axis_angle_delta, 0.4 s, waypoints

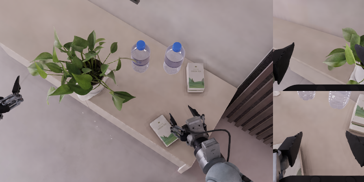R 392 -174 70, 86 16 -49, 19 -98 1, 68. L 544 339 287, 93 -24 -28, -26 -97 0, 92. Camera 129 30 1197, 31 -6 -95, -20 -98 0

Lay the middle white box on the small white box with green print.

right position: 10.0 -8.7 1.0; rotation: 0.01 -0.05 -1.00 22.5; gripper: 6.8
